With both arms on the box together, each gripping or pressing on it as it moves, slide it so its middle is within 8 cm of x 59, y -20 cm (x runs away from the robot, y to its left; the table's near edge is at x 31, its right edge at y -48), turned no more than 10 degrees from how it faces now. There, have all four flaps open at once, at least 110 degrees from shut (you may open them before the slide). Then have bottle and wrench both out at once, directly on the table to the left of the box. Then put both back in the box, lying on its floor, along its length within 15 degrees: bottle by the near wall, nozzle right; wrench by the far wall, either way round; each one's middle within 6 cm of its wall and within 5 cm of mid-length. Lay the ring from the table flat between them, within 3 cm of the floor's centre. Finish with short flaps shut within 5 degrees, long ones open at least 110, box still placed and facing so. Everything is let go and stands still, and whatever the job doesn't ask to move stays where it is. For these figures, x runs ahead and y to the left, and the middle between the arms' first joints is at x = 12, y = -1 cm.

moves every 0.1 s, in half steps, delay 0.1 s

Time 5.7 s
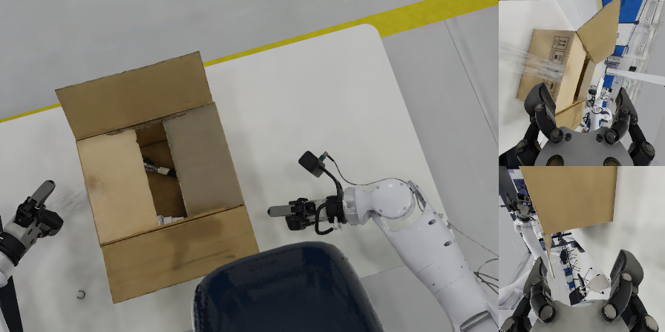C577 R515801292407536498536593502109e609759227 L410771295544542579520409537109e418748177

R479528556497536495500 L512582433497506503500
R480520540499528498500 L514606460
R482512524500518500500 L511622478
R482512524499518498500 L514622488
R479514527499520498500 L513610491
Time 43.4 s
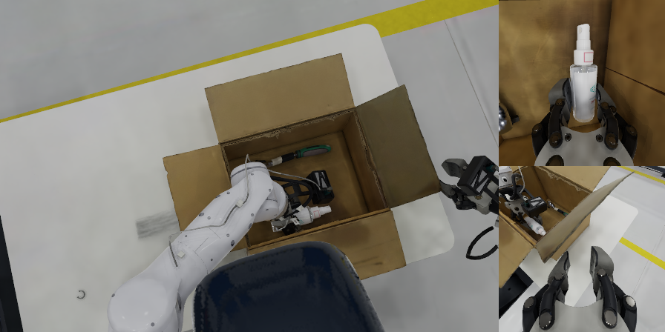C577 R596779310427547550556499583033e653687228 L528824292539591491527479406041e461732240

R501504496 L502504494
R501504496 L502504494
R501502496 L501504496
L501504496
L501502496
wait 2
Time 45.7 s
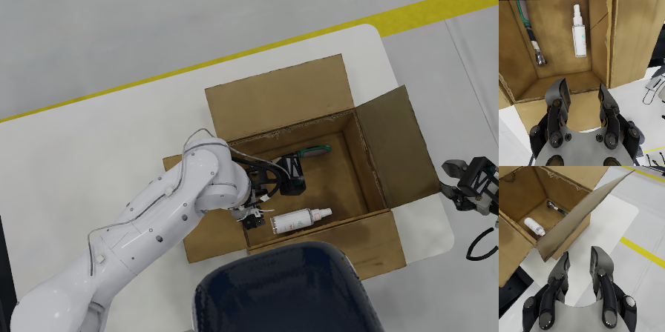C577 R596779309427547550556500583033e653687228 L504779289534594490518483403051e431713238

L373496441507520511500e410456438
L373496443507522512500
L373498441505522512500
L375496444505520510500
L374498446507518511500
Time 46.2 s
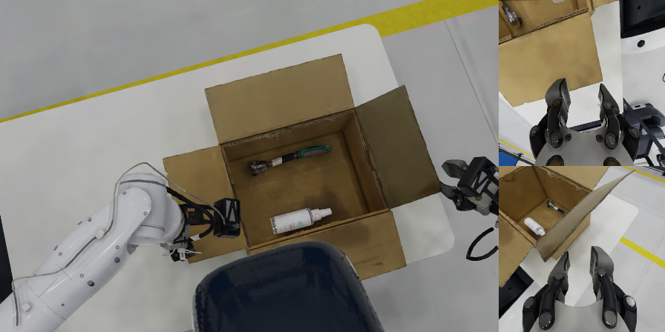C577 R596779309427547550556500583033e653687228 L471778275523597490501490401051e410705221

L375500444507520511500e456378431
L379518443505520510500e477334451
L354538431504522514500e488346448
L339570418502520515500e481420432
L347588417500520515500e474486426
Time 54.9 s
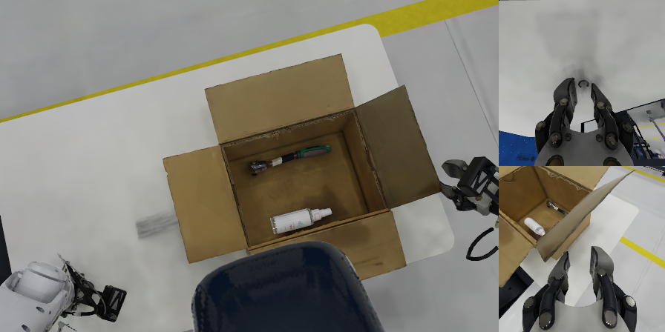C577 R596779309427547550556500583033e653687228 L407827250503600497468498405025e400699206

L500500500
L500500500
hold
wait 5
L500500500500500500484
L500500500500500500484
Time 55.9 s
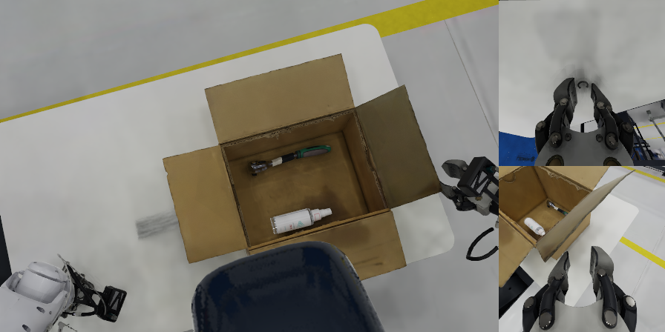C577 R596779309427547550556500583033e653687228 L407828249503600497468498405022e400699206

L500500500500500500490
L500500500500500500493
L500500500500500500493
L500500500500500500493
L500492500
L500482500
L500466500
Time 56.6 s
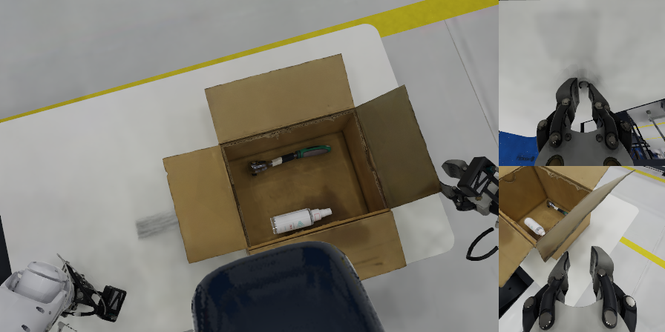C577 R596779309427547550556500583033e653687228 L407827250503600497468498405016e400699206

L501456498
L502472501
L502492499
L501500496
hold
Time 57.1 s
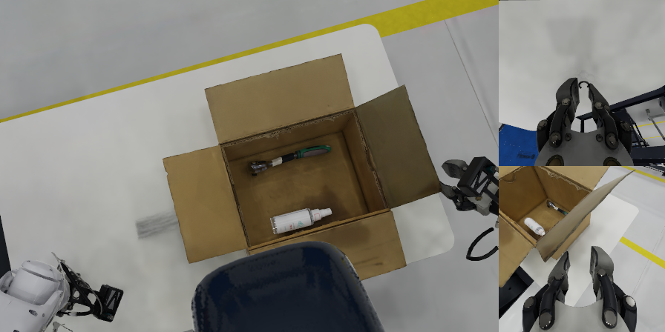C577 R596779309427547550556500583033e653687228 L407821250503600497468498405016e399695201

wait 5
L526450512502484492490
L553400526505466485490
L568374545510460482490
L568374543510462482490
L578384546508464481490
L587394551507464483490e504464495
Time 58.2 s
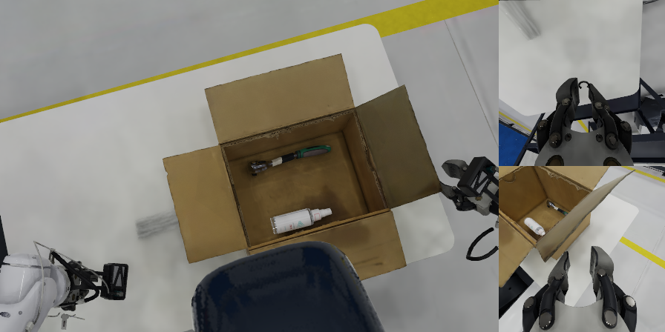C577 R596779309427547550556500583033e653687228 L421796256516599503499503400016e396689192

L602418556506468487490e509460526
L611438554505472489490
L622466553505478491490
L627482559504482493490
L632494554502486492490
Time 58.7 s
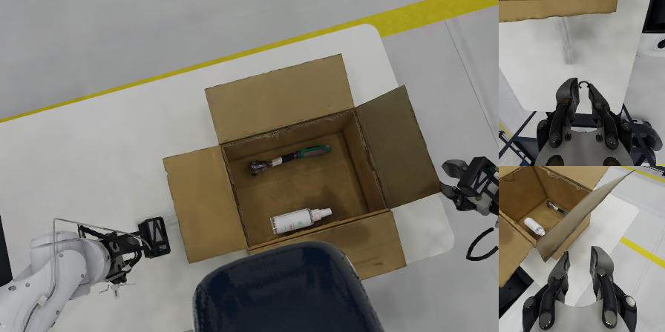C577 R596779309427547550556500583033e653687228 L448780270525596514528507404016e400681200

L630498553502486492490e540514591
L630498555502484492490e545528588
L633498558503482490490
L632496560503484490490
L628498559502484492490
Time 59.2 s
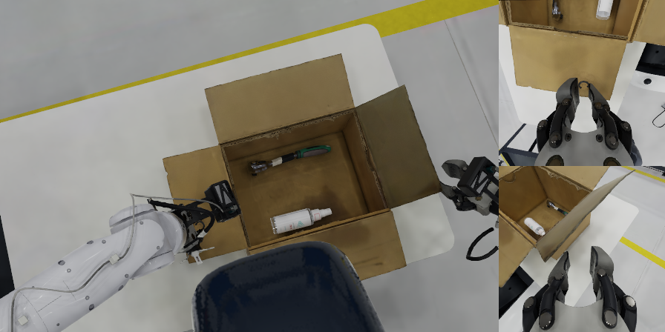C577 R596779309427547550556500583033e653687228 L481779284529593520543506410016e412684223

L630496560502482492490e573544576
L631496558502482492490e577552569
L631510558501484490490
L627526559503484490490
L598566548502486494490
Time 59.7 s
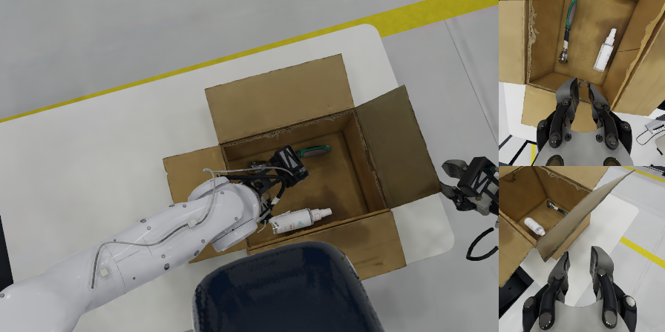C577 R596779309427547550556500583033e653687228 L513780299532591527557505418016e432694241

L576596539499492496490
L542622527e568596510
L525630520e559600499
L521632515
L521626515
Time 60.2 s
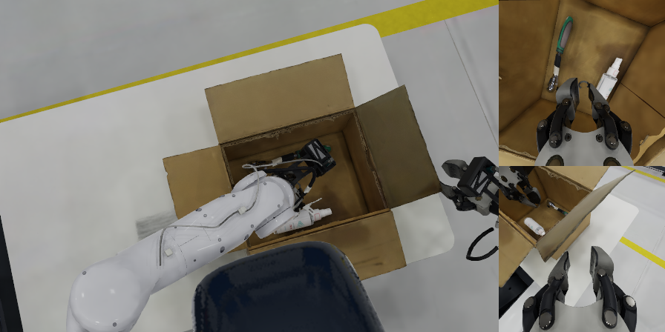C577 R596779309427547550556500583033e653687228 L528806307533590529560504420016e451713246

L509600511
L500574506
L498542506
L498526499
L501510498e502516492
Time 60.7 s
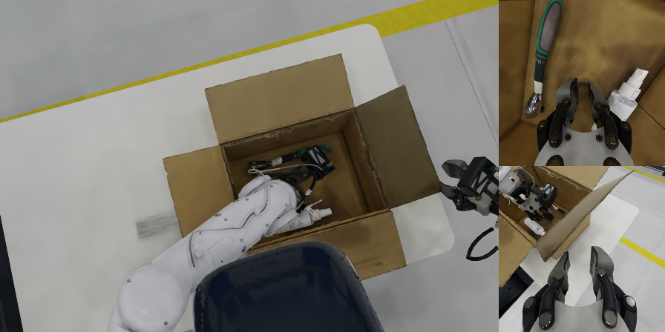C577 R596779309427547550556500583033e653687228 L530824310533590529561503421016e463725244

L501506496e498512493
L505502497
hold
hold
L503500497
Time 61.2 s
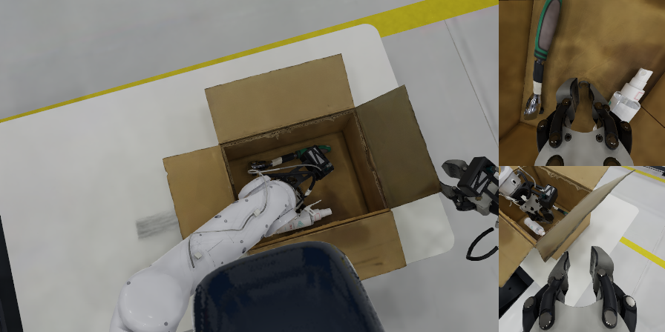C577 R596779309427547550556500583033e653687228 L530825310532590529561504421016e463727243

hold
hold
hold
hold
L500500500500500500516
L500500500500500500516
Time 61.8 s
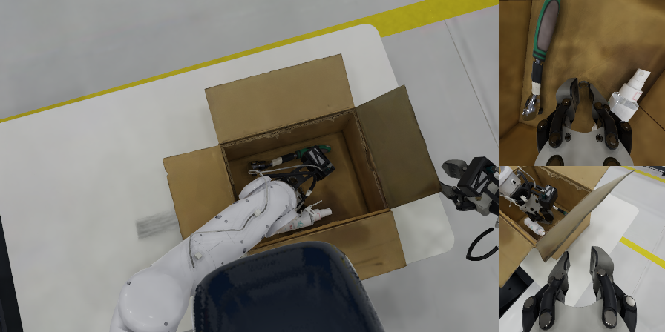C577 R596779309427547550556500583033e653687228 L531825309533590529561503421017e462726243

L499450498501498498513
L495400496
L486364492506498493500
L480360477509496492500
L471362464509496490500e392454478
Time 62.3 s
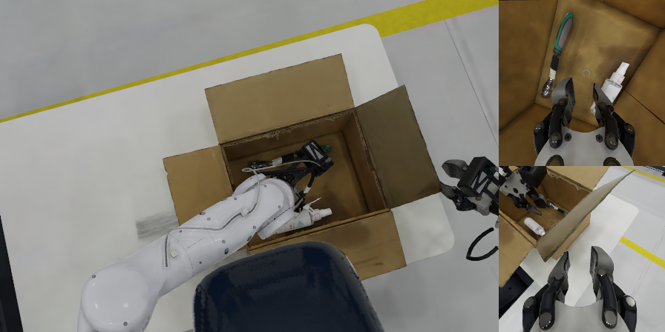C577 R596779309427547550556500583033e653687228 L527806308533589532564503423031e449718244

L472360462510496488500e397464467
L448386443513492483500
L432408427519490479500
L414452403521490477500
L412474396524490476500
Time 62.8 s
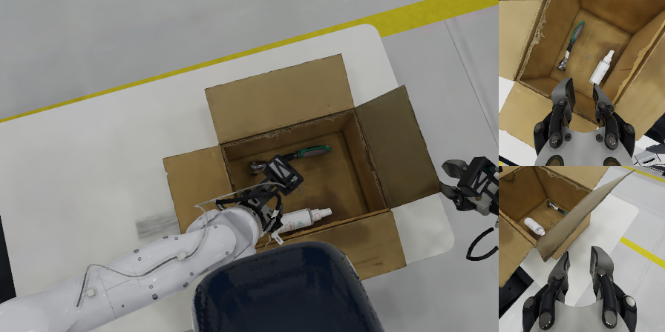C577 R596779309427547550556500583033e653687228 L512779295541579546571504430031e420710229

L407498385520490477500e394524331
L408500387520490477500e414514312
L407506391520488475500
L406516395520488475500
L413554407520490475500
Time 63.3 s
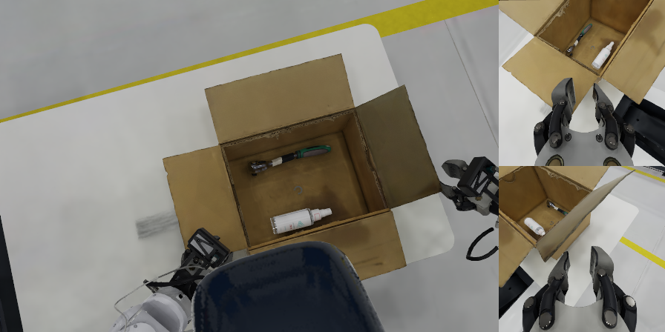C577 R596779309427547550556500583033e653687228 L488776270551555566578503438031e398711190

L420584424521494477500
R467494507 L435612460518496482500
R434488512499500498500 L450618491517498486500
R411456498497496497500 L492576548510500495500
R407432483495496494500 L520536587e521556556
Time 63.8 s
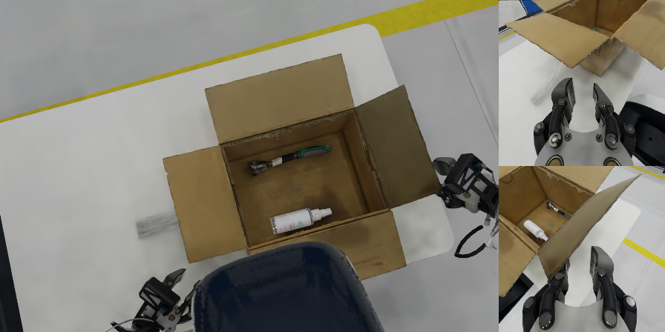C577 R589778310428550549556500583033e653687229 L474796261556532577581499441031e397715178

R402438477496498493500 L529460586e507520525
R392456472496496493500 L514424556
R386492468494494492500 L524398530500500500500
R384516469494494492500 L536388519498502501500
R393548474492494491500 L561394520494504505500
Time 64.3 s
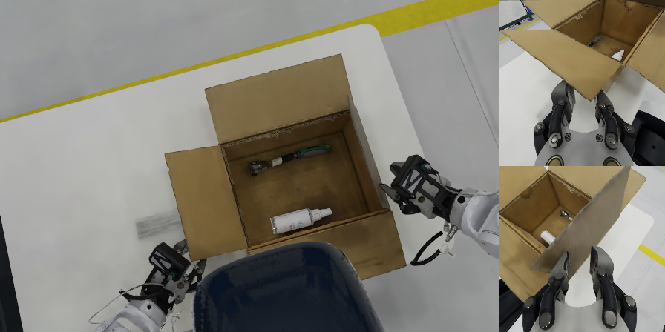C577 R565770305433559546556499583033e652688229 L479785275555534576581499441031e398717184

R402568479492494493500 L577408529491506508500
R431578488492496493500 L600432536489508509500
R454578493492496493500 L606454544486508512500e531536599
R480552498495498494500 L607490547486510512500e548548612
R490528497 L601514553486508512500
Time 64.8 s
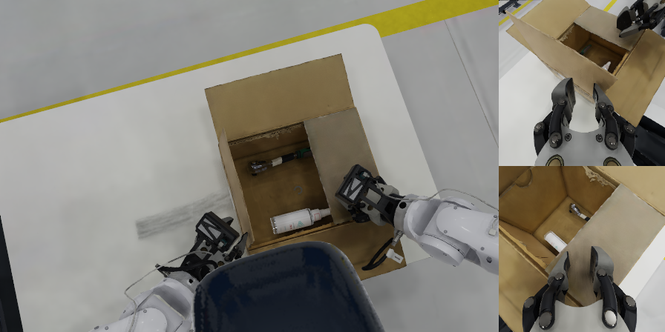C577 R548786302436566541553499584033e648701244 L501770283555549568578499438031e402718198

R499512498 L584554548483506516500
R503510497 L574570547485506516500
R504510495 L544582534485504514500
R504510495 L522576523488504511500e545530532
R504510495 L505552512491502508500e524524509
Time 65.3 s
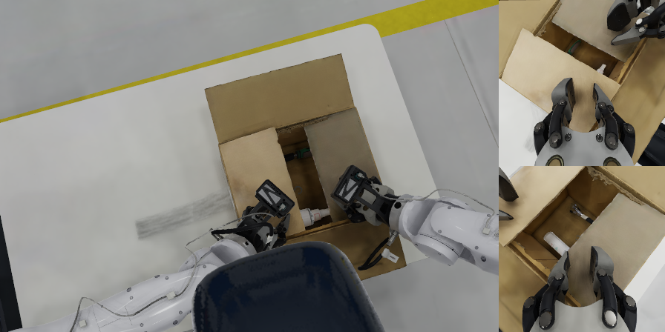C577 R547787302436565541553499585033e647703246 L519784292552564557574500433031e417726221

R504510495 L503528505
R504510495 L498514501
R504510495 L495514496
R504510495 L495514494
R504510495 L495514494
R504510495 L495514496
R504510495 L495512496
R504510495 L495512494
R504510495 L495514494
R510478495497500497526 L498480491497498503528
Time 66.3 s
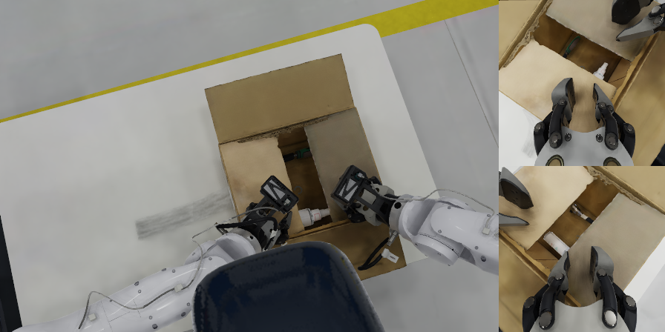C577 R547787302436565541553499585033e647702245 L520788294551565556574500433031e420729222

R516446496497500497526 L500446487495498503528
R546430507499500496517 L516426474497498503518
R572436509498500493500 L528428461498498506500
R590444512498502491500 L541436446494500505500
R590444512498502491500 L540436449494498505500
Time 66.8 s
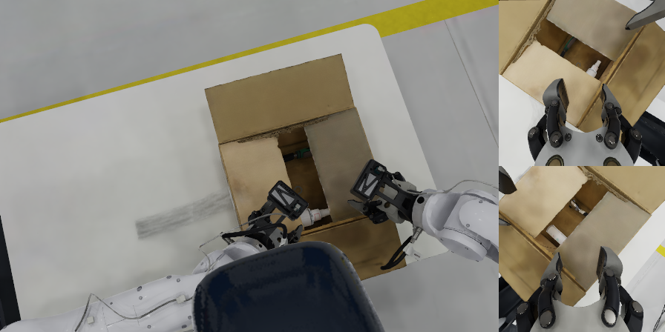C577 R557776301439570537552501585059e651694237 L522776287546571554576500435059e420725225

R555466510499504496500 L525460472e516498515
R521486508 L513482491e506506502
hold
hold
hold
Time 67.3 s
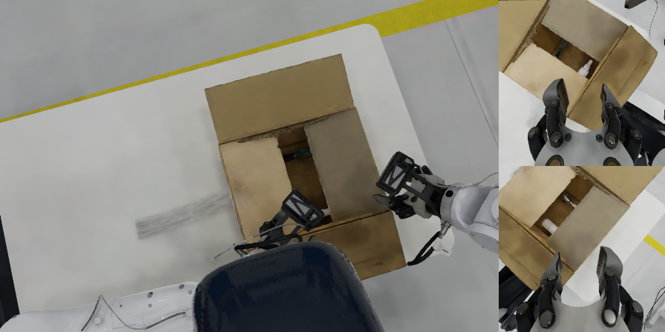C577 R566770302441572537553500585059e653688229 L526769282544572553577500436059e423724228

hold
hold
hold
hold
hold
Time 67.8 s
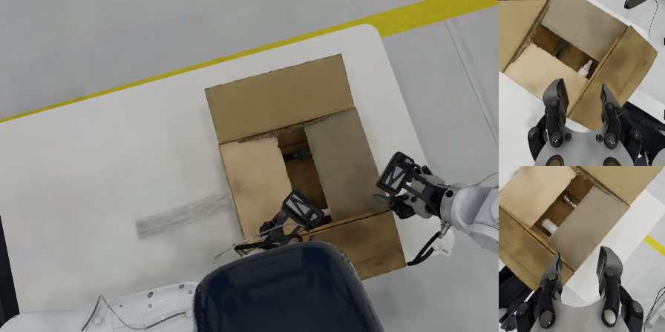C577 R566770302441572537553500585059e653688229 L526769282545572553577500436059e423724228

hold
hold
hold
hold
hold
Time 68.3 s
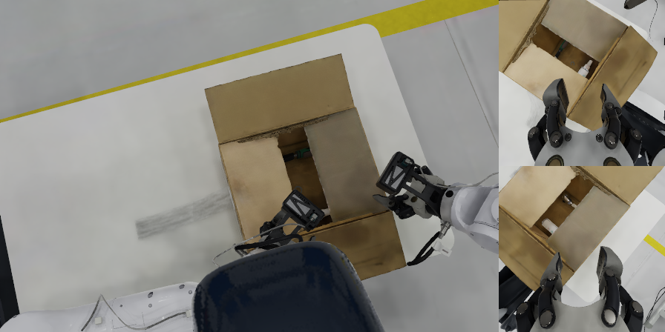C577 R566770302441572537553500585059e653688229 L527769282545572553577500436059e423724228

done
